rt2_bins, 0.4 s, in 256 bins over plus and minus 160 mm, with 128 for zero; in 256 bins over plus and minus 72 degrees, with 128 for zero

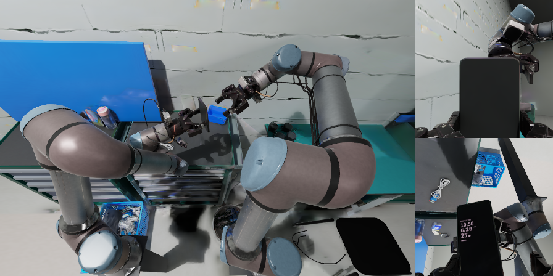R 495 -81 417, -32 79 -52, -95 -31 10, 88. L 499 -18 366, 45 -89 11, -89 -45 0, 77. Camera -53 -34 904, 62 0 -78, 3 -100 2

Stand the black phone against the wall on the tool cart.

0 132 145 125 135 126 134 0 128 128 128 128 128 128 147
